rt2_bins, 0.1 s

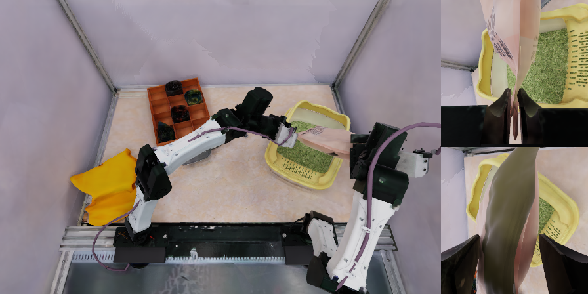R 173 -400 336, 54 -53 -65, -78 -4 -62, 68. L 283 -225 287, -3 -91 -40, -71 30 -64, 6. Camera -166 -16 970, 50 3 -87, 0 -100 -3

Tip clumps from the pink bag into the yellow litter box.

0 135 132 131 115 135 135 178 129 130 125 118 131 140 255
